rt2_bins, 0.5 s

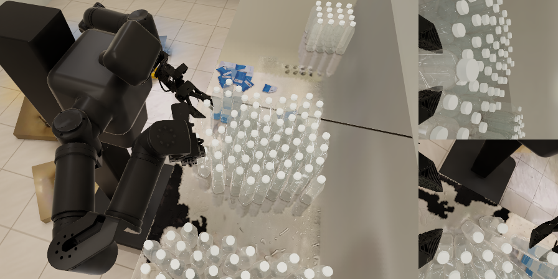R 237 -89 324, -16 34 -93, 90 43 0, 57. L 237 194 216, 86 -38 -35, -40 -92 0, 50. Camera 431 -526 1148, -14 53 -84, 97 26 0

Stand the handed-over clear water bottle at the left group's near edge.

0 128 128 128 128 128 128 100 159 142 104 128 128 159 233
